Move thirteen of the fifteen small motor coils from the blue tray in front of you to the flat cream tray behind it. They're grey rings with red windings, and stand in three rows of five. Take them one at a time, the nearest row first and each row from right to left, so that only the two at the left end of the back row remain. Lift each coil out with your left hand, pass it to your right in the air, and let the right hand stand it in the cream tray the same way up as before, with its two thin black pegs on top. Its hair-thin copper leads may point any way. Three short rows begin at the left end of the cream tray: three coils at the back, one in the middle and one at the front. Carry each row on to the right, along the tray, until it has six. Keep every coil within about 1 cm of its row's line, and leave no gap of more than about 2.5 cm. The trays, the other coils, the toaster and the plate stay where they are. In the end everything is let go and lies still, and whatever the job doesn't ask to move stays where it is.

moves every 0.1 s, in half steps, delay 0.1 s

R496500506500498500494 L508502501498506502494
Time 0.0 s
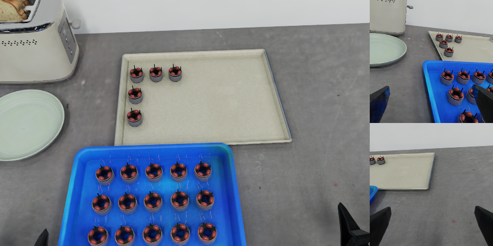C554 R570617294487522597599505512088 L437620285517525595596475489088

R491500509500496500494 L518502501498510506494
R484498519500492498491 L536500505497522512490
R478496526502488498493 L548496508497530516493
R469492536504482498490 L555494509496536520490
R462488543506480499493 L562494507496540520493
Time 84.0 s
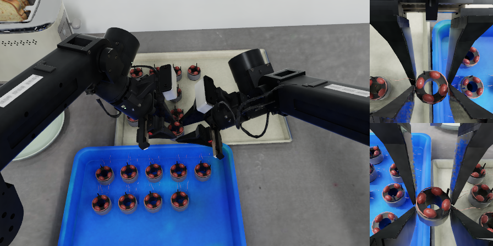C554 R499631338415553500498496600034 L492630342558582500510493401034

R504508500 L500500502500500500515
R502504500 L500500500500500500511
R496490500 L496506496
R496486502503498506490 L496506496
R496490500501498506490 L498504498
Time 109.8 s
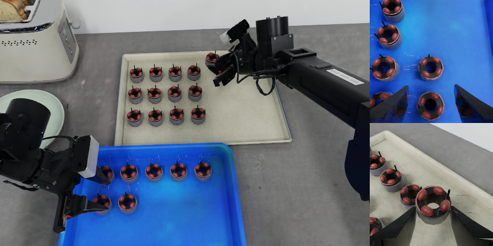C554 R519634392441554560571498571035 L462635309557582501512493401048

R507506507 L502494500
R504502504
hold
hold
hold
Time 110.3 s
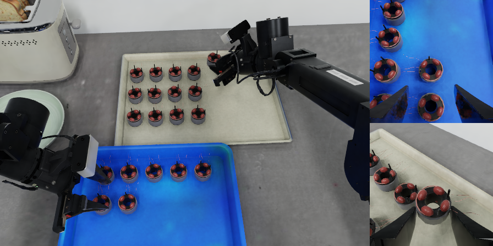C554 R520635393443555562572497569035 L462634309558581502512494401048

hold
R500514500 L510514501
R500528500 L520528502
R500542498 L528542502
R500546496 L532550503
R500536498 L526542504
R500524500 L518532505
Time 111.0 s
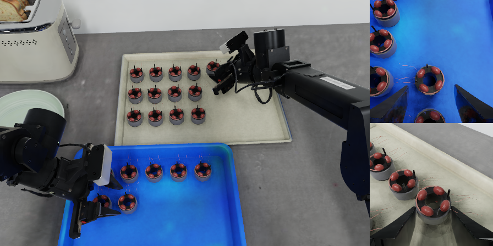C554 R520643392443555561572497569035 L467642308559581502511494401048

R500510502502500500516 L507520507500498504473
R500502502502500500516 L502512504498498504473
R500502500500500500512 L498508502498498504484
R500506496 L498506500498498504486
R502508496 L498508500498498504486
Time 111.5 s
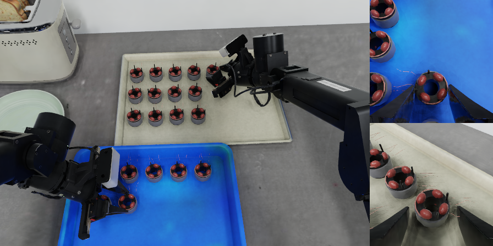C554 R519644393443553563572496569050 L469644309559581502511495401035

R502508496 L498508500498500504486
R500506496 L498506500
R500506496 L498506500
R500504498 L498506500
R504488494 L498496500
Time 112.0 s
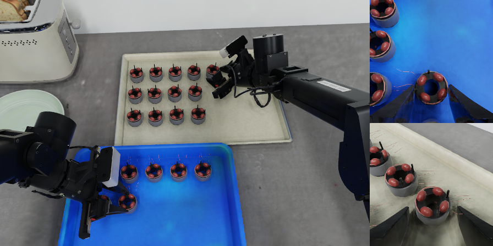C554 R519645393443554562572496569050 L469644309559581502511494401035

R509472491 L498486500
R512446473500494500500 L498464500
R511426459502486500500 L498444502
R497436442504474500500 L511430513
R484460428504466500500 L520428524500500494490
